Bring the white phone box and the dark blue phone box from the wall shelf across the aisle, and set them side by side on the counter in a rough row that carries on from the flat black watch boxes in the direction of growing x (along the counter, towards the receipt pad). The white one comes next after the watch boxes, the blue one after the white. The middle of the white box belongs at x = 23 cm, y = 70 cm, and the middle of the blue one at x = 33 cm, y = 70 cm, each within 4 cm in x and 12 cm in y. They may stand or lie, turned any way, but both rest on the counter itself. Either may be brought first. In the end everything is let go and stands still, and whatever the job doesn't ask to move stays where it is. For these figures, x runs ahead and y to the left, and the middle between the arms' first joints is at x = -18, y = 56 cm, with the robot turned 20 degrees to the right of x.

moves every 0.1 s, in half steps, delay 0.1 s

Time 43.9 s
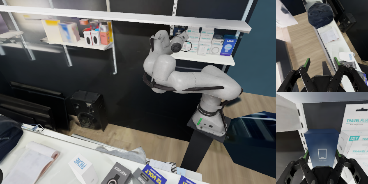C539 R589614587525510596597499475091e534613427 L393609279460586532559498581090e524570203

R499510502499506502500
R497510500499506502500
R497510500500506503500
R497510500500506503500
R497510500500506503500
R497510500499506502500
R499510502499506502500
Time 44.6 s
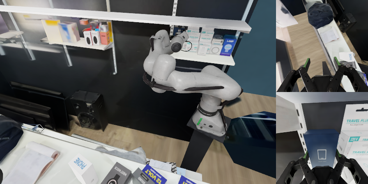C539 R589614587525510596597499474091e534613428 L393609279460586532559498581090e524570203

R499510502
R499508502
R500506503
R500506503
R500506503
R500506503
R500506500
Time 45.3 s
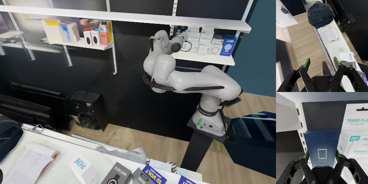C539 R589614587526510596597499474091e534613428 L393609279460586532559498581090e524570203

R499506502
R499506502
R499504502
R499504502
